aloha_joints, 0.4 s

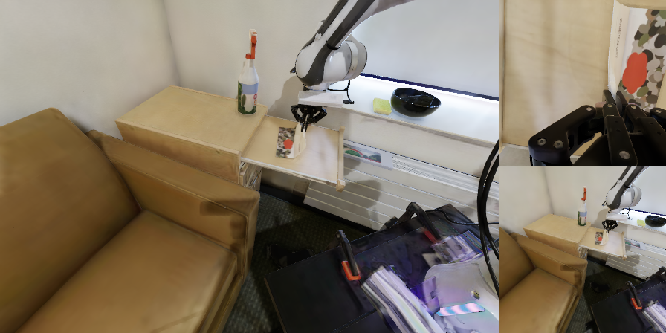R joints -2 38 -2 -113 -1 151 25, 612 -37 53, 2 -1 -100, 48 88 0, 9. Camera 64 412 486, 66 -28 -70, -35 -94 4
[-0.029, 0.657, -0.034, -1.971, -0.016, 2.642, 0.440, 0.10]

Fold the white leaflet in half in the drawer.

[0.059, 0.736, -0.029, -1.845, -0.009, 2.574, 0.536, 0.01]
